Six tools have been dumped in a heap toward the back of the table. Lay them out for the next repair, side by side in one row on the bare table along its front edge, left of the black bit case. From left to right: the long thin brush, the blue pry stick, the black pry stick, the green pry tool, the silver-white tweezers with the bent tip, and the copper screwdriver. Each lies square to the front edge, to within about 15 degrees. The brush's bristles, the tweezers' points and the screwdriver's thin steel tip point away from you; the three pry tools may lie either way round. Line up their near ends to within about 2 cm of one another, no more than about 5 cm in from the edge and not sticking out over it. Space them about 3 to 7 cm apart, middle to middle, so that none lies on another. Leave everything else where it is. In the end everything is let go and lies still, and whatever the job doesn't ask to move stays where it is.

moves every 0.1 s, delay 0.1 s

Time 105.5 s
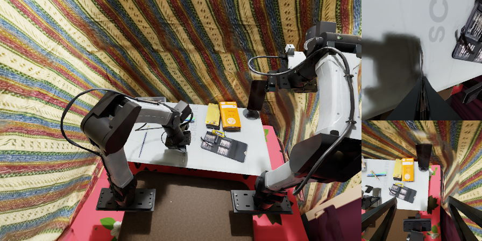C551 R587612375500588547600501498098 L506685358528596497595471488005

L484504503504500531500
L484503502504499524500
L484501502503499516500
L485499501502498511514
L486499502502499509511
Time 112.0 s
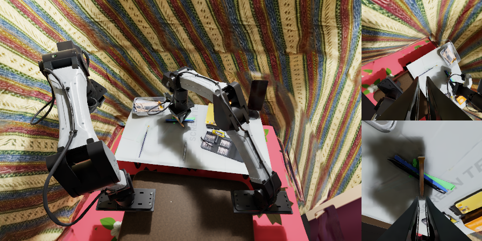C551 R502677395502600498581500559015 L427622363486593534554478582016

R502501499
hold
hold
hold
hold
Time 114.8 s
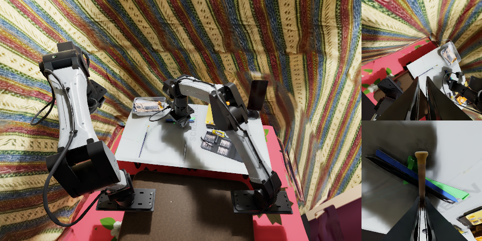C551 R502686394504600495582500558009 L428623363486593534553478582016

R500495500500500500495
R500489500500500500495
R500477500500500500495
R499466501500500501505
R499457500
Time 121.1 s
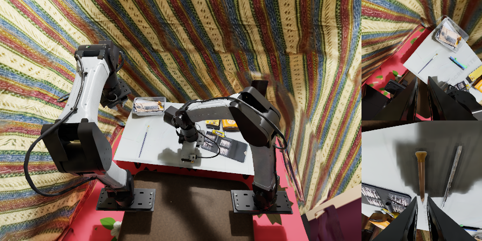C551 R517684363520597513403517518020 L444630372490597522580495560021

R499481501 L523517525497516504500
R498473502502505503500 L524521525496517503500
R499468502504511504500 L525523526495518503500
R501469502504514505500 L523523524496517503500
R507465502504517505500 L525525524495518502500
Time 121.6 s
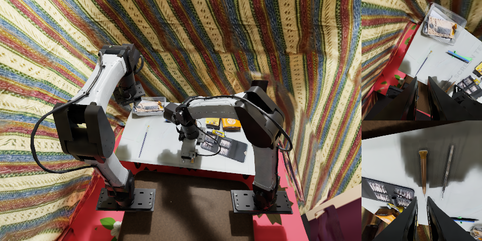C551 R517678363519597514404516522020 L454639380491598516591501542021

R513461503504519505500 L526525525496519502500
R515461503504518505500 L524524523496518502500
R521461504504519505500 L526525524496519501500
R525463503504519505500 L526526525497520500500
R525467503503518505500 L525523524497519500500
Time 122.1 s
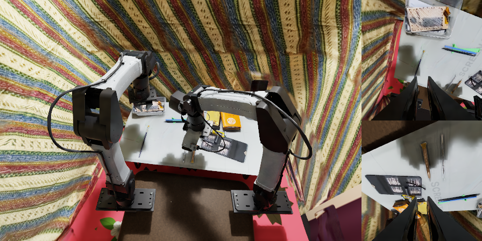C551 R522664363517597516409509540020 L463650387491599510598506521021

R528468503503518505500 L526527523497520499500
R531469503503519506500 L528529523496521498500
R528473503503517505500 L527528521496519497500
R531474503503518506500 L527531520496520497500
R533476503503518506500 L526534519496521497500
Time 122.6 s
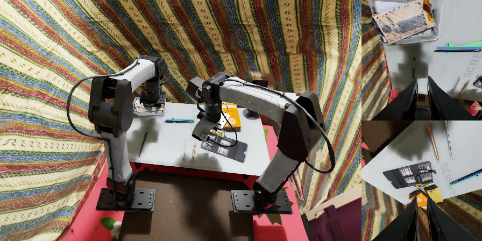C551 R535653365515597517420502560020 L471661394492600505600508498021

R530479503502517506500 L524532517496520497500
R533480502502517506500 L520531514495520496500
R533482501501517506500 L517529511495521495500
R530483502502515506500 L514524509496520495500
R532483502502516507500 L511524507497515496500
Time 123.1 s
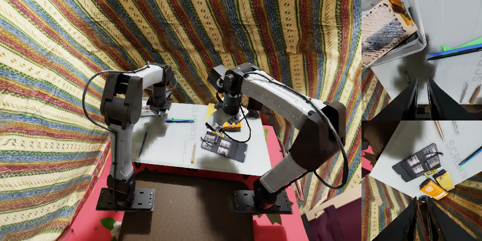C551 R549645366514597518435495576020 L476673398493600501597507476021

R533483503502516508500 L509524505498509497500
R530485503502515508500 L508524503498506497500
R531484504503514508500 L506520500497522498500
R531483506504514508500 L506516498496539498500
R528484507504512508500 L506511498496546498500
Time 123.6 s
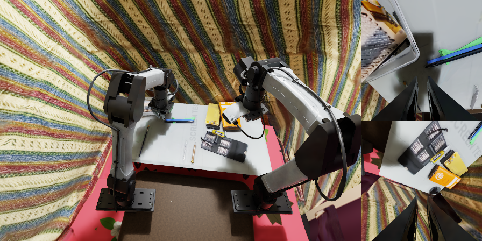C551 R565640366513598517454491588020 L477679400495600501592505460021

R530485508505513508500 L505510497495553499500
R529486507504512508500 L505510496495556499500
R528487507504511508500 L505510496495554499500
R517489507504507506500 L505510495495540499500
R512491507504506506500 L505510495495540499500
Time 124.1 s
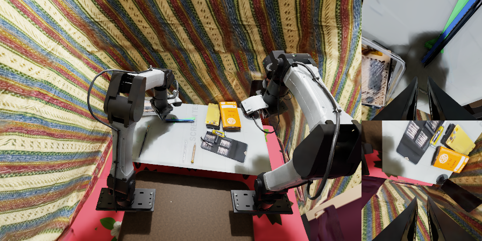C551 R580636367510598517474486596020 L478679400495600502554504416021

R511493507504507506500 L505510495495540499500
R513493508505509506500 L505509495495540499500
R512493509504508505500 L505509495495536499500
R508494509504506505500 L505509494495531499500
R507494510504504504500 L504510494495522499500
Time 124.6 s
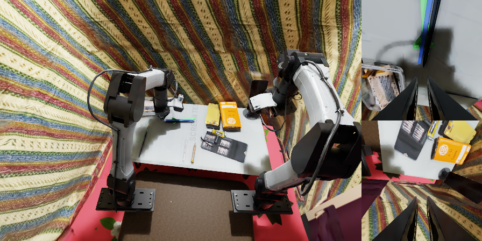C551 R586635367508598517484484597020 L478679401495600503514504401021

R507496510503502504500 L504509494495514498500
R507497510503501503500 L504509494496508498500
R508497510503500503500 L505509494496505498500
R506497510503500503500 L505509495496503498500
R503497510503500502500 L505508495496503498500
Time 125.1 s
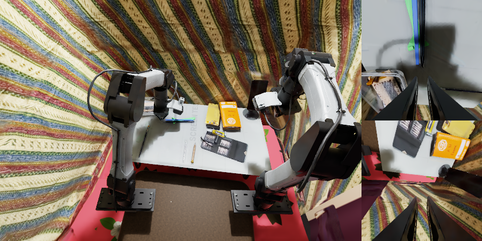C551 R589634367507598518488483598020 L478679400495600503501503400021

R500498511503499502500 L505508496496502498500
R500498510503500502500 L504506496497501498500
R500498510503500502500 L503503497
R500498510503500502500 L502500498
R500498509
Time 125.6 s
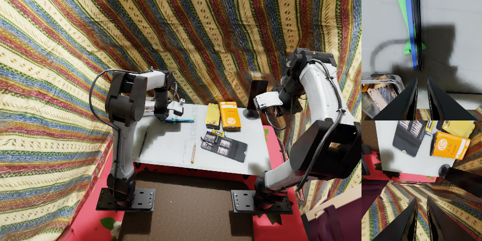C551 R590634367507598518487483598020 L479681399497600500499500400021

R500498507
R500498505
R500499503
hold
hold
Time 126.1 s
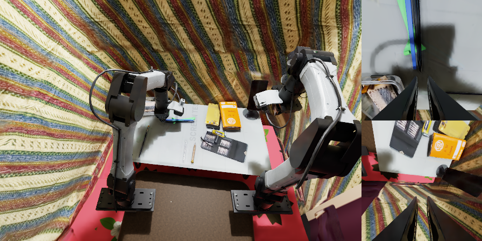C551 R590633369505598520487481597020 L479681399498600500499500400021

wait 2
L498504501
L497508502
L496510503
L497510505
L498511505
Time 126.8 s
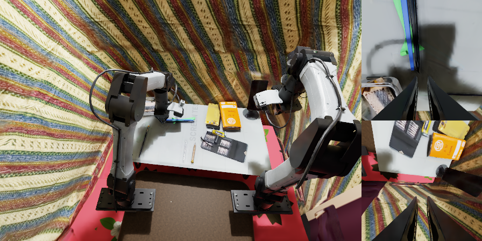C551 R590634369505598520487481597020 L479683398497600499499499400021

L499512504
L500513503
L500513503
L499510504
L499507504
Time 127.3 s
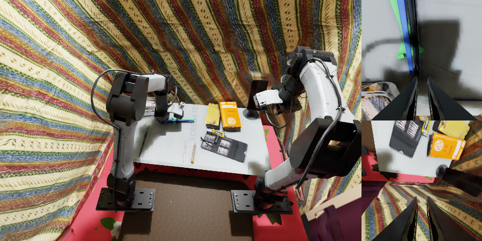C551 R590634369505598520487481597020 L479686398497600499499499400021

L499504504
L499504503
L499504503
L499504503
L499503502
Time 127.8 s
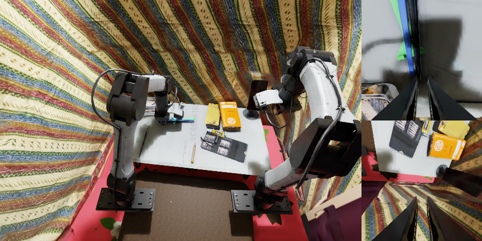C551 R590634369505598520487481597020 L479687399498600499499499400021

L499503502
L499503502
L500501499
L501500495
L501500491
L502501487
L503501483499498500500
L503501481498497500500
L504501483497495500500
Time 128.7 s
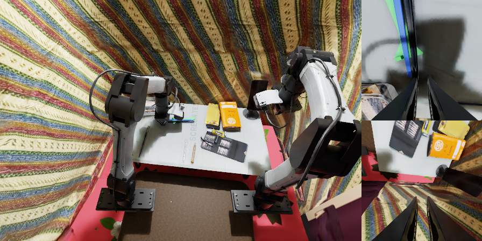C551 R590634369505598520487481597020 L479687397498600502499502400021

L504501485497494500500
L507501490497492500500
L510501492497491500500
L509501493497493500500
L508501497497494500500
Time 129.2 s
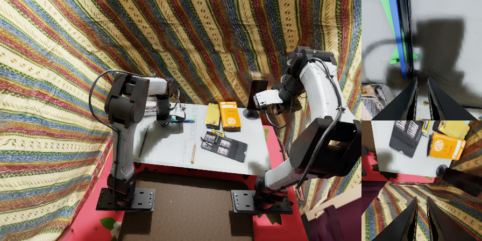C551 R590634369505598520487481597020 L481687395498600502505502400021

L507500501498494500500
L509500503498494500500
L510501504499495499500
L511502504499495499500
L509502503500496499500
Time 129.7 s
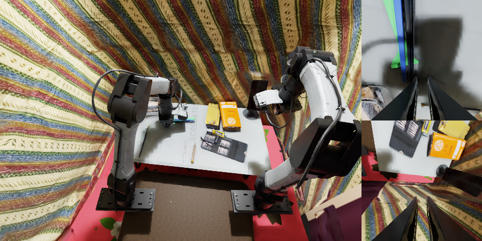C551 R590634369505598520487481597020 L483687395497600500511500401021

L507502503
L505502502
L505502502
L505502502
L505501502
L505502502
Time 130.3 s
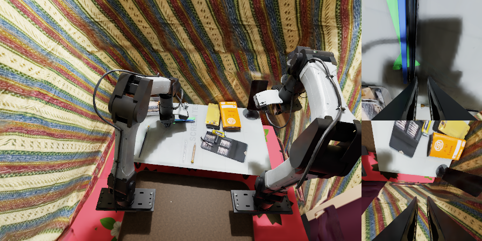C551 R590634369505598520487481597020 L484687395497600500513500401021

L504502502
L503502502
L502501501
L502502500
L501502500
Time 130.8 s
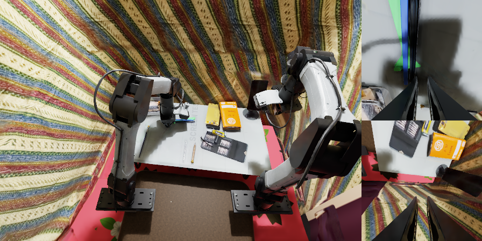C551 R590634369505598520487481597020 L485687396497600499514500401021

L500497500501501500495
L498492499502502500495
L492488502506505500495
L484483506511507500500
L479483512514508501500
L478484517515508501500
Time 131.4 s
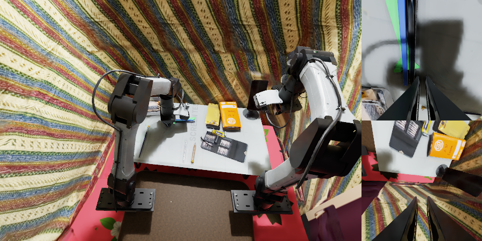C551 R590634369505598520487481597020 L485687395499600503510503401015

L478484522516507502500
L481484521514506502500
L484486519513505503500
L486489517511504503500
L486491515511503503500
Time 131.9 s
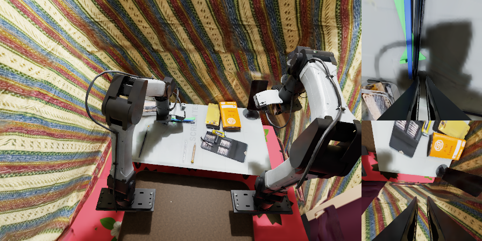C551 R590634369505598520487481597020 L481687399501599512503512401015

L486492515510502503500
L487495512509501503500
L488498510507500503500
L488498508506499503500
L487498508505499503500
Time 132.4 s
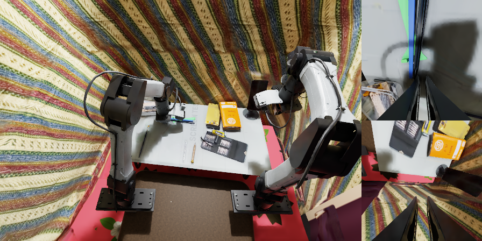C551 R590634369505598520487481597020 L481687401502599516500516401015

L487498507505499503500
L487498507505499503500
L487498506504499503500
L487498506504499503500
L487498506504499503500
L487498506504499503500
L487498506504499503500
L493494501502500502500
L499490497500500500500
L498485496
L497480496
L497474498
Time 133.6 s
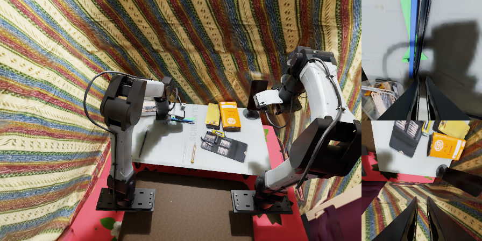C551 R590634369505598520487481597020 L481686401502599517500517401015

L497468499
L507461501501502501500
L516456501500504501500
L528459500499505501500
L533470495497505502500
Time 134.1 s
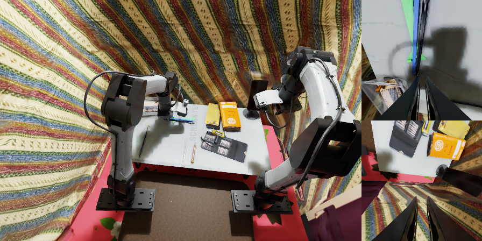C551 R590634369505598520487481597020 L486679401503599515497515401015

L529483489494503504500
L528492487492502505500
L528493489493502505500
L526491492495501504500
L528492493495502503500
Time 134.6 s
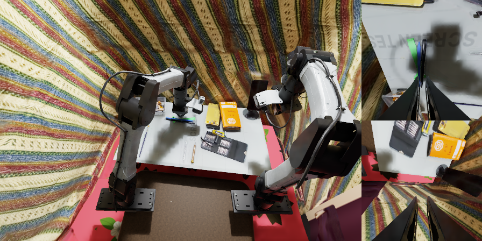C551 R590634369505598520487481597020 L503675400502600509488510401015

L528494493495502503500
L527495494495502503500
L522499493494502504500
L515500493494502504500
L508501494495502503500
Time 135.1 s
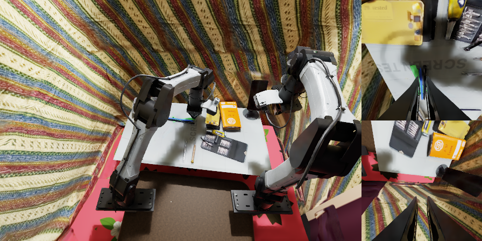C551 R590634369505598520487481597020 L518676399501600504483504402015

L502499494496501503500
L497499496497500502500
L496498498
L495500499
L494501499
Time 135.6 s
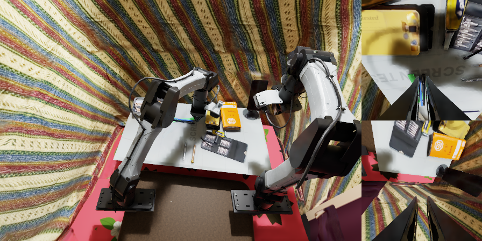C551 R590634369505598520487481597020 L521679398499600500481499402015

L494504499
L494506500
L495504501
L495501501
L495499501
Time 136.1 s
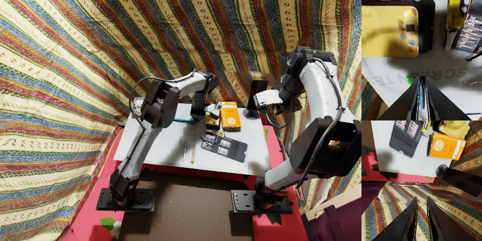C551 R590634369505598520487481597020 L521682398499600499481499402015

L495497501
L495497501
L495497500
L495497500
L495496501
L496495501
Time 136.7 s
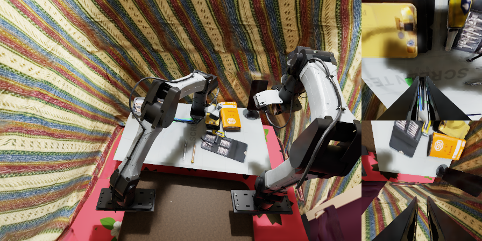C551 R590634369505598520487481597020 L520683397499600499481498402015

L497495501
L498495500
L499494501
L499494501
L499494502
L500494501
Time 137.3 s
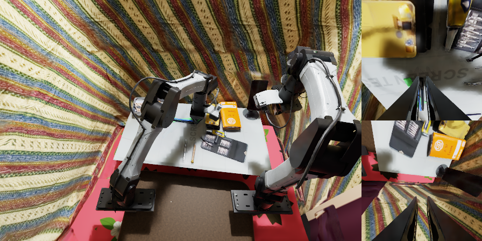C551 R590634369505598520487481597020 L520683397498600498481498402015

L500494501
L500494501
L500495501
L500497500
L500499500
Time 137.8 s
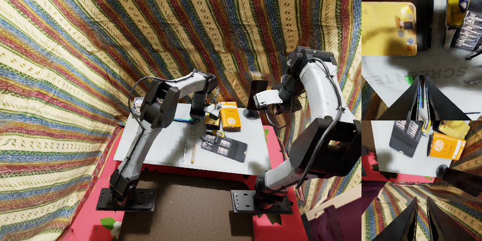C551 R590634369505598520487481597020 L520682397498600499481499402015

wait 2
L500505502500499500500
L500510502500497499500
L500513502500496499500
L500516502500496499500
L500513504501496499500
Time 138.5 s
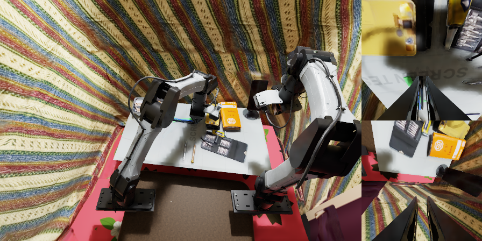C551 R590634369505598520487481597020 L520683397498600499482498402015

L500511504501496499500
L496509505501496499500
L492508505500497499500
L489506506
L490503506
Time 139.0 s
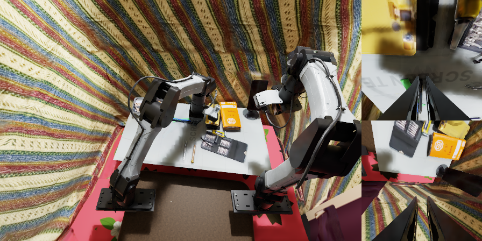C551 R590634369505598520487481597020 L518686397498600499486498401015

L492502505
L494502504
L495502504
L496504503
L498505503
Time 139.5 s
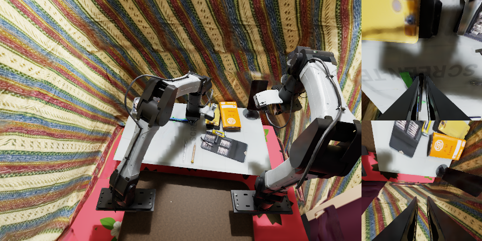C551 R590634369505598520487481597020 L514686398498600498488498401015

L500506503
L501507503
L501506502
L501506502
L501504502
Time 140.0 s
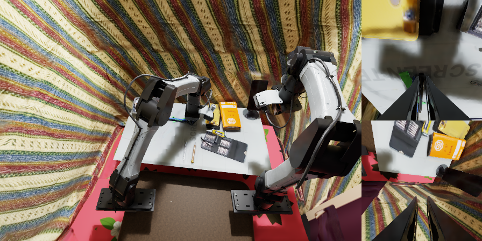C551 R590634369505598520487481597020 L514687398498600499488498401015

L501504502
L501504502
L501504502
L501504502
L500503501
L500503500
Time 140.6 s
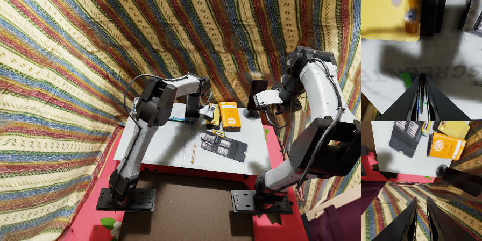C551 R590634369505598520487481597020 L514687399499600500487500401015

L500502499
L500502499
L500502499
L500502499
L500502499
L500502499
L500502499
L500502499
L500502499
L500502499
L500502499
L500502499
L500501499500500500495
L500501499500500500495
L500501498499500501494
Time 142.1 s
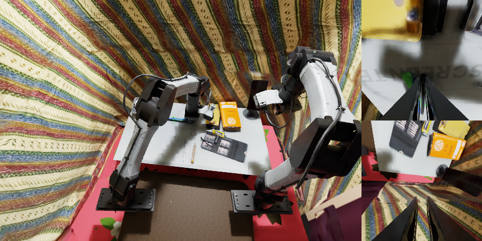C551 R590634369505598520487481597020 L514687399499600500487500401011

L500501499499500501495
L500494499499500501495
L500489499499500501495
L500477499
L501466501500500500505
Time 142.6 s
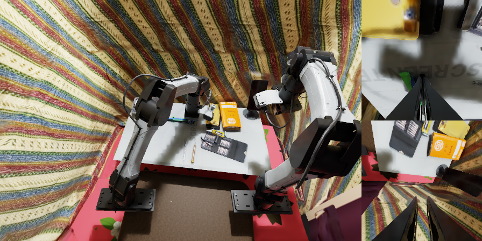C551 R590634369505598520487481597020 L514686398499600499487499401006

L502459501
L500456500
L499466498500477500500
L498476497500453500500
L498484496500434500500
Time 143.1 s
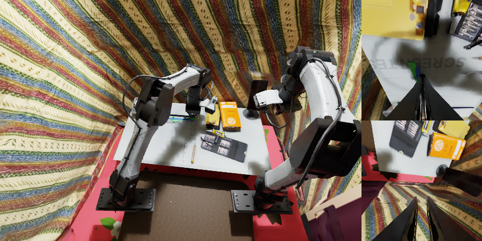C551 R590634369505598520487481597020 L514677400499600499496499400006

L500485499501423500500
L501485500502418500500
L501485501502416500500
L489485495503433500500
L476486489504451500500
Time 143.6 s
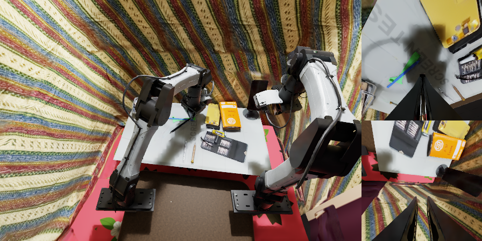C551 R590634369505598520487481597020 L514677398498600497574499433006

L465486484504467499500
L463484488507476498500
L465485493508481497500
L479488500508488498500
L480493499507489498500
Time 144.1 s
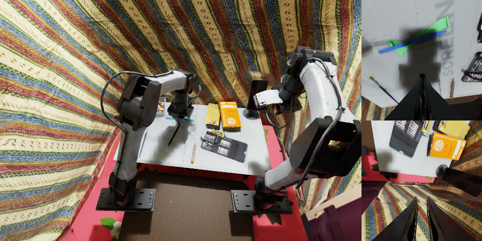C551 R590634369505598520487481597020 L499676388497600494594501466006

L476497496507489498500
L469498490506489499500
L475493497507491499500
L484496503508491499500
L488501504507491499500
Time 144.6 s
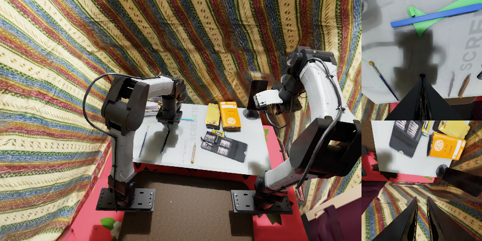C551 R590634369505598520487481597020 L488678382498600495597501478006

L487505502506490500500
L488503503505490500500
L493501508506493500500
L498500510507496499500
L500500510506497500500
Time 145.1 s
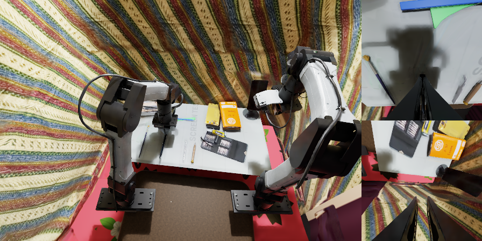C551 R590634369505598520487481597020 L484683380499600495599501486006

L500501509506498500500
L500501509505498500500
L499503508504498500500
L499501507504498501500
L499500507503498501500
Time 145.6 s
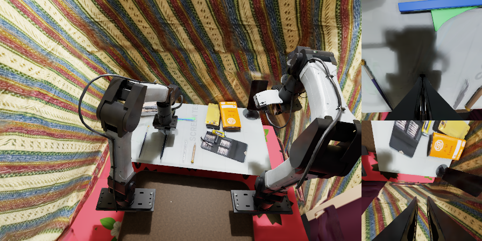C551 R590634369505598520487481597020 L484685381500600498599500487006

L498499506503498501500
L498498506503499501500
L498498505
L498498505
L498498504
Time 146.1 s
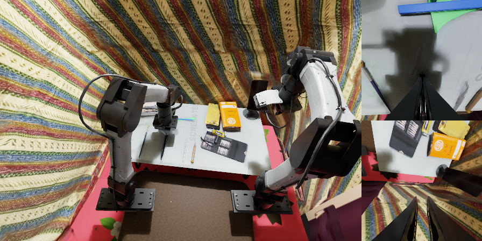C551 R590634369505598520487481597020 L484685381500600499599500487006

L498498504
L498498503
L498498502
L499498502
L499498502
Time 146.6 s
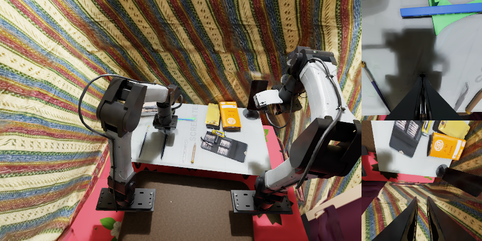C551 R590634369505598520487481597020 L484685382500600500599500488006

L500498502
L500498501
L501498501
L501498501
L501498501
L501498501
L501498501
L501498501
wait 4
L500503501
L500506500
L501505500500500500514
L500505499499500500510
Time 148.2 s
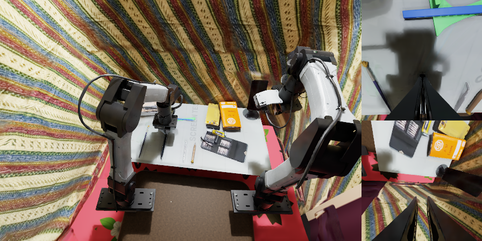C551 R590634369505598520487481597020 L484685382500600501599501488008

L499503498499500500505
L499502498
L499491498
L499479498
L501472510501506503500
